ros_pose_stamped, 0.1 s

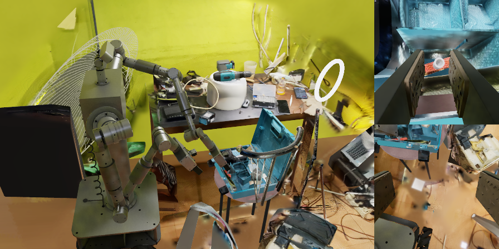R 353 -306 317, 55 16 -82, 27 -96 0, 75. L 581 -56 64, 54 -6 -84, 7 -99 11, 22. Camera 142 -1491 1376, 12 82 -56, 99 -14 0
right_pose: {position: {x: 0.3531, y: -0.3064, z: 0.3169}, orientation: {x: -0.945, y: -0.127, z: -0.299, w: 0.042}}
right_gripper: {position: 0.0746}
left_pose: {position: {x: 0.5809, y: -0.0559, z: 0.0639}, orientation: {x: 0.958, y: 0.050, z: 0.278, w: 0.045}}
left_gripper: {position: 0.0217}

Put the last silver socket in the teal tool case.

right_pose: {position: {x: 0.3542, y: -0.3046, z: 0.3188}, orientation: {x: -0.945, y: -0.127, z: -0.300, w: 0.042}}
right_gripper: {position: 0.0733}
left_pose: {position: {x: 0.5785, y: -0.0558, z: 0.0733}, orientation: {x: 0.958, y: 0.050, z: 0.279, w: 0.046}}
left_gripper: {position: 0.0207}
